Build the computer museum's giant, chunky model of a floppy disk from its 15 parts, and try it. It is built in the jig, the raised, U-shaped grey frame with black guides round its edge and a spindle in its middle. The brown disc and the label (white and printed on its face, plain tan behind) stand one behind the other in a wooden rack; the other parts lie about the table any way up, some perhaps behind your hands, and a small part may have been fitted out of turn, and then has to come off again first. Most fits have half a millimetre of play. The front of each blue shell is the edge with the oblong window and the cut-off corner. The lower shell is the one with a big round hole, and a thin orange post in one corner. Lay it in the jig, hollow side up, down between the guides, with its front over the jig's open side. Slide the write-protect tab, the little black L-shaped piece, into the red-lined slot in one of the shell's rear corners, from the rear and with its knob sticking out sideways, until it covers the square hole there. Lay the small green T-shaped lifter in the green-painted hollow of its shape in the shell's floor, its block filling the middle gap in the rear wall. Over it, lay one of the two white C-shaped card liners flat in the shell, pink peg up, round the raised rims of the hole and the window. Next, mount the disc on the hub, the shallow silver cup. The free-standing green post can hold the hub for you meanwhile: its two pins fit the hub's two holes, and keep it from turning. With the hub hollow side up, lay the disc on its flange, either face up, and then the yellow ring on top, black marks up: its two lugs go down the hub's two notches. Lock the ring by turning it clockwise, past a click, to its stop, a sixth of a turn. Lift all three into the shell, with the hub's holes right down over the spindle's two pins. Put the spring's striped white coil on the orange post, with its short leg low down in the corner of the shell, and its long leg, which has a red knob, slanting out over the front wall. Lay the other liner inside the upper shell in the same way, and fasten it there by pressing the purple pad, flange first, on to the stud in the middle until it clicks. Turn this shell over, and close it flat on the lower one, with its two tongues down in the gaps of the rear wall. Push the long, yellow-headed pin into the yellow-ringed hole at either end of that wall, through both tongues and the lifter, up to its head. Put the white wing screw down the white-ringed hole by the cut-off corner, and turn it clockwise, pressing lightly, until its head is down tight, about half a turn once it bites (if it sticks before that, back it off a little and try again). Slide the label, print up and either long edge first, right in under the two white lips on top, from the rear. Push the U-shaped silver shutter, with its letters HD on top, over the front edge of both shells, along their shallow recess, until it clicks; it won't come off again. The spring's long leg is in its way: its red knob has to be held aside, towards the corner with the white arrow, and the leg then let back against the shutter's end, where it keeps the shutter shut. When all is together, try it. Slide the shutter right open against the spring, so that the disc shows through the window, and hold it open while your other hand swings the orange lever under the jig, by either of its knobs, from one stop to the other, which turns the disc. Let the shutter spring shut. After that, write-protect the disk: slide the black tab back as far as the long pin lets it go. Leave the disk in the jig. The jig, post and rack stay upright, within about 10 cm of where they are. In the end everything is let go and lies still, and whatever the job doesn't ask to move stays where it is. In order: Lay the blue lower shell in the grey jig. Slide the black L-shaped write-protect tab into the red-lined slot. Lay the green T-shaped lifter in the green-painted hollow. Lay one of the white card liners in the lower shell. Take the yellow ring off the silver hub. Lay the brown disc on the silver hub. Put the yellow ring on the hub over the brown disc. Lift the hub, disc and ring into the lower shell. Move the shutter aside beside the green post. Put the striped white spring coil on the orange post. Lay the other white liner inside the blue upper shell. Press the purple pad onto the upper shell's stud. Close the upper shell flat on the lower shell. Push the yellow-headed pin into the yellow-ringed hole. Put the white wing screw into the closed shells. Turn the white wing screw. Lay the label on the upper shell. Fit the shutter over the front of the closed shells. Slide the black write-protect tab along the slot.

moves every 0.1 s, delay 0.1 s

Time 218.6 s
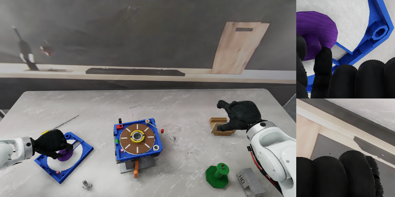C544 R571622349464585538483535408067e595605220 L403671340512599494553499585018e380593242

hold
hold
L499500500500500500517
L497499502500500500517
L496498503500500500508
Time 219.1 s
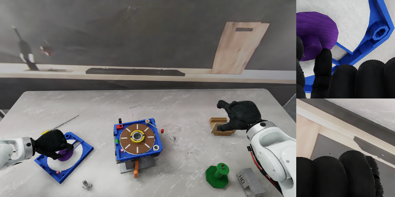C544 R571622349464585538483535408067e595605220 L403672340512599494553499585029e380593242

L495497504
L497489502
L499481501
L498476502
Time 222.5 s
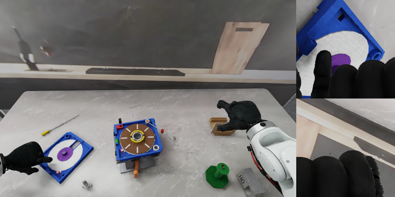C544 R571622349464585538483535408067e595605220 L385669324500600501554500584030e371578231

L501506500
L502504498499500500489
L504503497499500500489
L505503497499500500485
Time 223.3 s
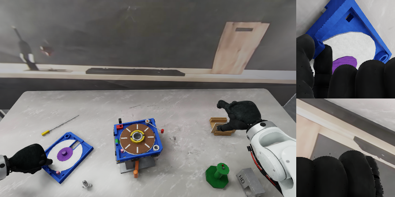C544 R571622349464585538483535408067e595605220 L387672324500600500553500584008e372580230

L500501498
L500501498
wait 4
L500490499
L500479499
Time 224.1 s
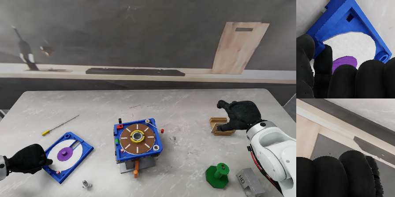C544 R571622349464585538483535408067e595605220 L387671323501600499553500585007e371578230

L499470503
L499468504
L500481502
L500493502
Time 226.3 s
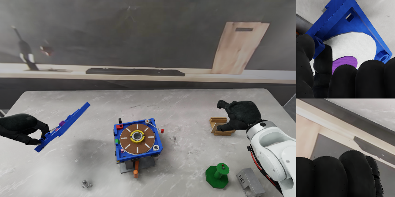C544 R571622349464585538483535408067e595605220 L407621328571563468517529594007e368540243

L521475505485492478496
L522478505485493477496
L522481504485494478496
L524483504484495477496
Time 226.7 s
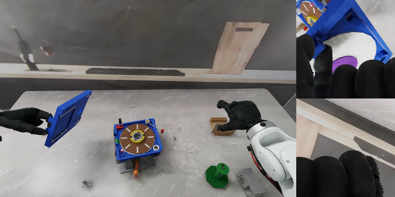C544 R571622349464585538483535408067e595605220 L416610331590528467519543588007e370539249

L525484504483496477496e502509514
R472495505496494509509 L526488504482497477496e502513514
R445490510492489518509 L526487506483496475496
R433484512493486520505 L528491505482497476496
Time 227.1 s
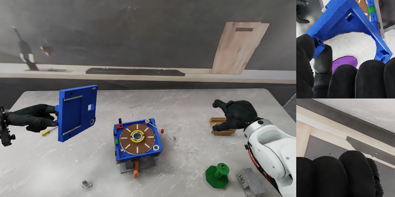C544 R560621351450581530486526405075e592607225 L427603334595486472531555578007e372541256

R433485510494485520500 L529494504481499476496
R433485507494484518500 L530496504479500476496
R433485504494483517500e485506534 L531498505479500476496
R433483501495482517500e485504533 L532499505478501476496
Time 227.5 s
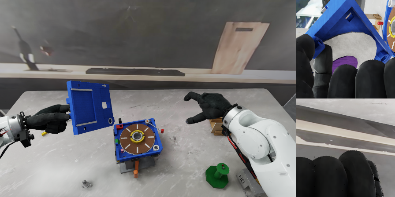C544 R532615353425565508503516401075e585612238 L438599337583447485550561562007e375546264

R434485498495481516500 L534500504477502476496
R433486494496480515500 L535502505475502476496
R434486491497479514500 L535503505474503476496e518513527
R446500491497484510500 L522503501485503486496e516504522
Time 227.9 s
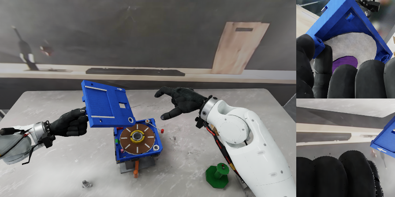C544 R509609351414549485525513404075e579614248 L449598340562422505569558543007e378551271

R458513492498491505500 L510505496496502497496
R478512495499496502500 L500504499
R492504497
hold
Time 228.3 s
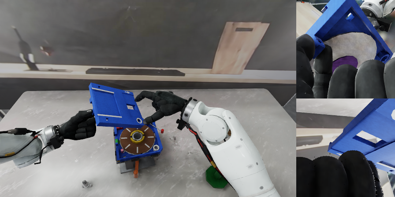C544 R494612348413542473535513407075e572615252 L453599340556418510574556537007e382552275

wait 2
R494506499
R488512498499500501500
R490511497
R491511497
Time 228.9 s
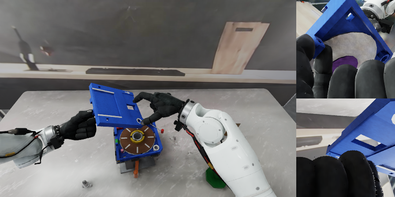C544 R492615348413541473535513407075e571616252 L453599340556418511574556537007e382552275

R490510498
R491509497
R493507497
R494507498
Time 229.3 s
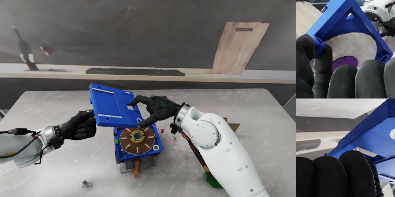C544 R489617347413541473535513407075e569616252 L453599340556418511574556537007e382552275

R493507497
R494507498
R496505498
R497502499
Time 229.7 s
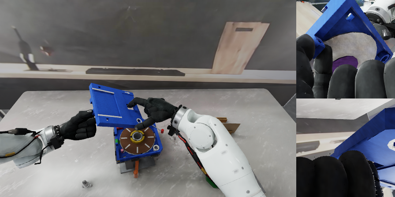C544 R487619347413541473535513407075e568617251 L453599340556418511574556537007e382552275

R497499499
R497497499500500500492
R498496499500500500492
R498497499500500500477
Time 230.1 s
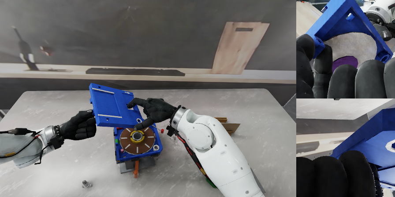C544 R486619347413541473535513407069e568617251 L453599340556418511574556537007e382552275

R499498499500500500481
R499499499500500500483
R499499499500500500483
R499499499500500500483
hold
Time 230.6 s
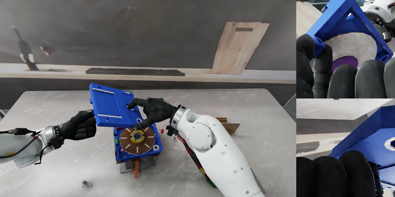C544 R486619346413541473535513407068e568617251 L453599340556418511574556537007e382552275

hold
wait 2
L500500500500501500514
L500500500500500500507
hold
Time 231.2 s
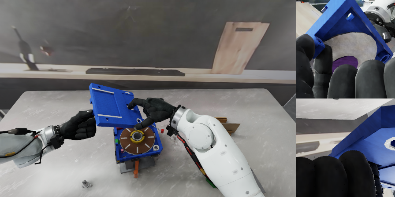C544 R486618346413541473535513407068e568617251 L453599340556418510574556537011e382552275

hold
hold
hold
L500500498500500500513
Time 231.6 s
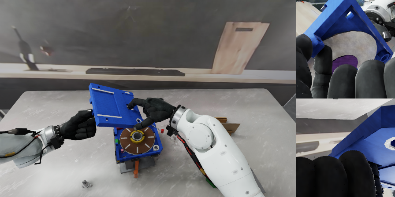C544 R486618346413541473535513407067e568617251 L453599340556418510574556537011e382552275

L500502497500500500513
L499502496500500500507
L499502497e508493509
L494507499e511496513
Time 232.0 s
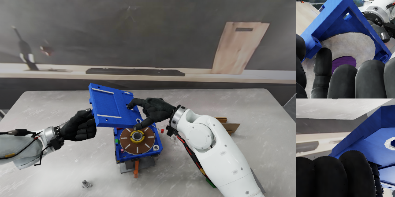C544 R486618346413541473535513407067e568617251 L452599339555418512574555538020e382552276

L492512500
L489514503
L493508502
L495505501e508500509
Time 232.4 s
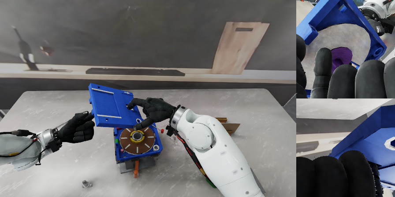C544 R486618346413541473535513407067e568617251 L450603340556418511574556537020e385553279

L495505501e510499511
L496508500
L495507501
L495506501
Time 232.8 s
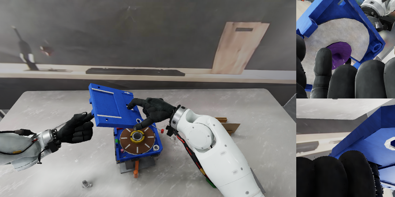C544 R486618346413541473535513407067e568617251 L447606340556418511574556537020e388553282

L495505502e507503507
L497503501e508501508
L499504499
hold
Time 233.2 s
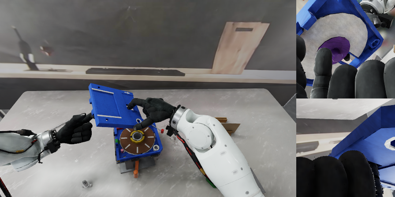C544 R486618346413541473535513407067e568617251 L446607341556418511574556537020e389554283

hold
hold
hold
L495513502494501515513
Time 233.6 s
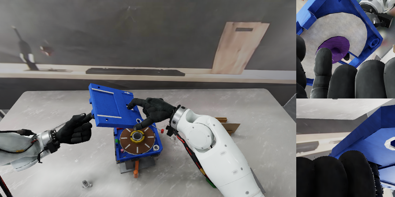C544 R486618346413541473535513407067e568617251 L446607341556418511574556537020e390551284

L491527506487502531513
R507516493501502487490 L486529509486502537507
R514533486502504474490 L486529509486502537500
R521532481503506470490 L486530508485502537500
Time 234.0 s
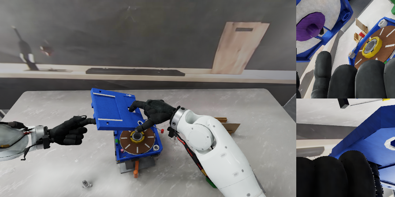C544 R489626344421557477533507406067e571616249 L442620344587456522540590520032e396538286

R525525481503507471490 L487529507485502537500e532461508
R532516483504509472490 L492515505492502522500e517478502
R535511484505510473490 L498500503499501505500
R520515490504506485490
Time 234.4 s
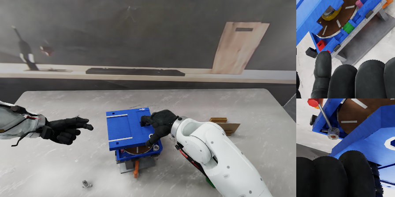C544 R503635339450586489520500402067e577615244 L439627346597489523510599508032e404527289

R502522494501501497490
R499517498
R501507499
hold
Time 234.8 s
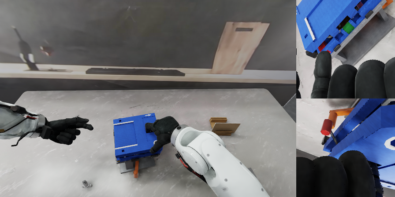C544 R504641337452587490519500402067e579615241 L439628346597489523510599507032e404527289

hold
R499500501
R499502502502499500490
R499504501
R500507499
R500507499
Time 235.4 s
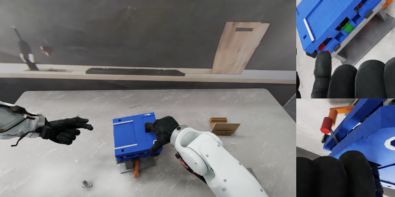C544 R504642337452587492520502402067e579615241 L439628345597489523510599507032e404527289

R501507500
R501505500
R500503499
R500502499
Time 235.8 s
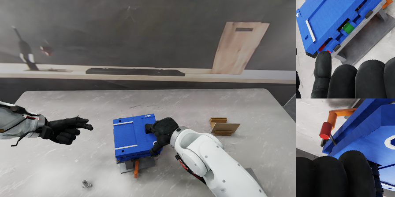C544 R504643338452587492520502402067e579615241 L439628345597489523510599507032e404527289

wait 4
R501500500
R501499499499501499490
R501499499
R500499500500500499490
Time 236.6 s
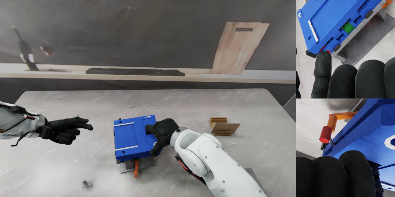C544 R505644337453588491519500402067e579615241 L439628345597489523510599507032e404527289

R499500501501500498490
R499501501
hold
hold
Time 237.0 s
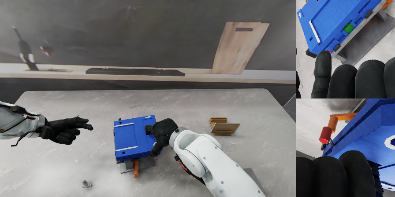C544 R504644337455589491520500402067e579615241 L439628345597489523510599507032e404527289

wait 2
R500501501
R500502500
R500503501500499501490
R500504502
R501504502499499501490
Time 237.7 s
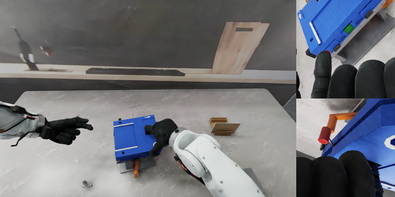C544 R504645337454588491520501402067e579615241 L439628345597489523510599507032e404527289

R501503502
hold
hold
hold
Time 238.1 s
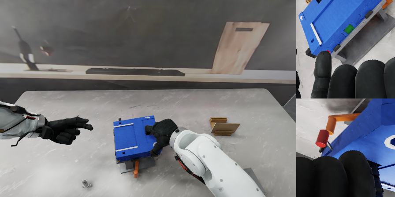C544 R504646338454588490521500402067e579615242 L439628345597489523510599507032e404527289

hold
R500500500500499500514
hold
hold
R500500500500500500492
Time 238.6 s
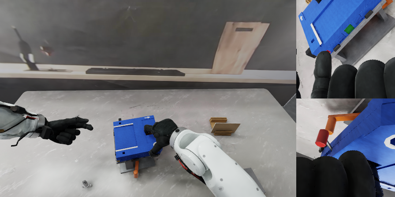C544 R504646338454588490521500402076e579615242 L439628345597489523510599507032e404527289

R500500500500500500491
hold
hold
hold
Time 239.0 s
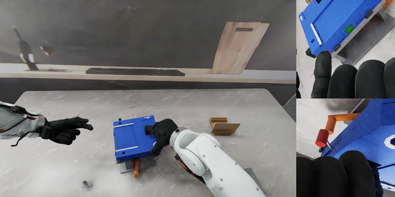C544 R504646338454588490521500402069e579615242 L439628345597489523510599507032e404527289

hold
R501501500500500500505
R502501500500500500505
R503501499
R502501499
R501491499
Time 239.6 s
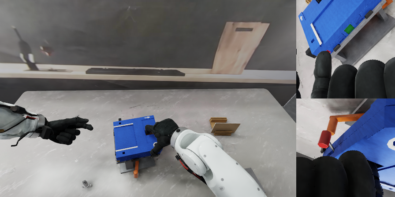C544 R505646338454588490521500402071e580615242 L439628345597489523510599507032e404527289

R500481499
R499473501
R499472501
R499482501
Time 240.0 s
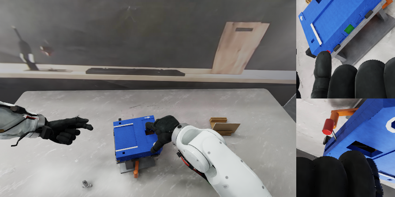C544 R505638338454588489521499402071e580614243 L439628345597489523510599507032e404527289

R500493501
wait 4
Le500499499
L497498500501500501500e498498498
L494497500502501502500e495497496
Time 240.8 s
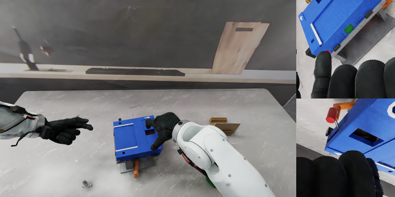C544 R505636338454588490521500402071e580614244 L439628345597489523509599508032e403527288

L490495501502501502500e492497494
L487494502503501502500e490497492
L484492502504502503500e488496490
L481491502505502504500e486495487
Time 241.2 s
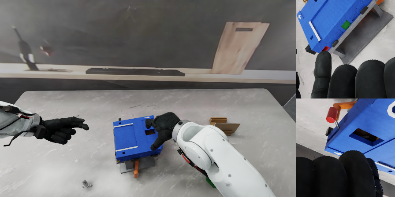C544 R505636338454588490521500402071e580614244 L434626345598492520506599511032e399526285

L477491502506502505500e484495485
L474490502506502506500e482496483
L472490501507502506500e480497481
L470489501508502506500e479498479
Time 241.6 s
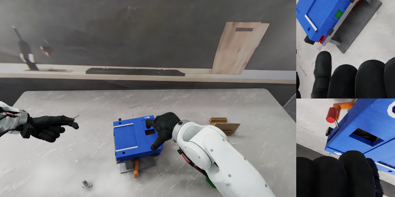C544 R505636338454588490521500402071e580614244 L423623344599499515498598518032e392525279

L468491500508502507500e479500477
L465491500508502508500e478501475
L463492500509502508500e478503474
L461493500509502509500e478506472
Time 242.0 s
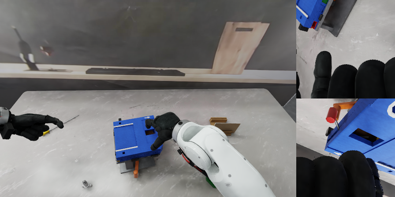C544 R505636338454588490521500402071e580614244 L409621342599510510488595528032e384525269

L460496499509502510500e479508471
L460497500510501510500e480510470
L459499499510500510500e481513469
L459501498510500510500e482516469
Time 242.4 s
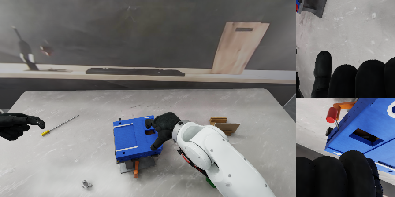C544 R505636338454588490521500402071e580614244 L393622340597524509474588540032e376530258

L459503498510500511500e483519469
L460505499510500511500e485522470
L461507500510499511500e487525472
L462509500510499511500e489528473
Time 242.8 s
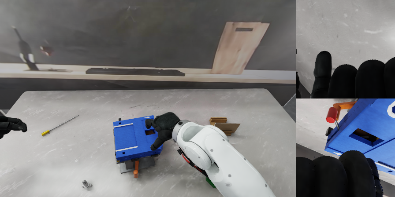C544 R505636338454588490521500402071e580614244 L376626338591540511461577551032e369539246

L465511501509499511500e491530475
L467513502509498511500e494533478
L470515504509498511500e496534480
L473517505509498511500e499536483
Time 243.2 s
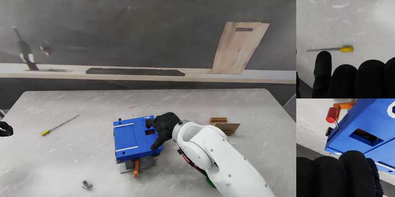C544 R505636338454588490521500402071e580614244 L362633337583554516448562559032e367551237

L476519505508498511500e501537486
L480520507507499510500e504538490
L485519511508499510500e506539494
L489519513508499510500e508538496
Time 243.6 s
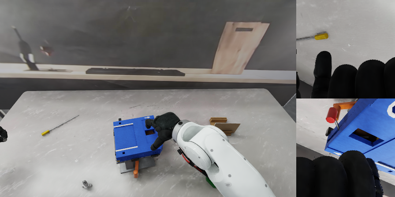C544 R505636338454588490521500402071e580614244 L353642339572566523438546563032e368566233

L493519514507499509500e510537499
L496517516506499509500e512535502
L499516518506499508500e513534505
L503515520506500508500e515532507
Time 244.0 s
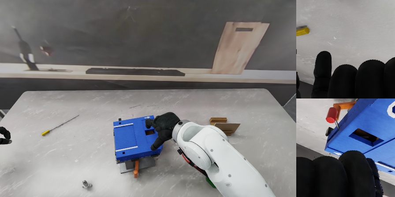C544 R505636338454588490521500402071e580614244 L351650343563573527432533566032e372579232

L505514521506500508500e516530509
L509512522506501507500e516528510
L510510522505501507500e517525511
L512508523505501506500e517523512
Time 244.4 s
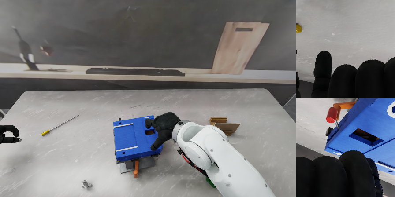C544 R505636338454588490521500402071e580614244 L353658351552579531430519569032e379592236

L514506523505501506500e517520512
L514504522505501506500e516518512
L515503521504501505500e515516512
L514502520504501504500e514513512
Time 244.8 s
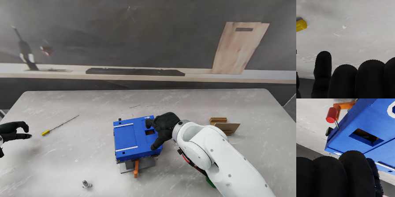C544 R505636338454588490521500402071e580614244 L359661359545582534430509571032e385599241

L513500519504501504500e513511511
L512500516503501504500e512509510
L511499514502501503500e510508508
L509498512502501502500e508506507
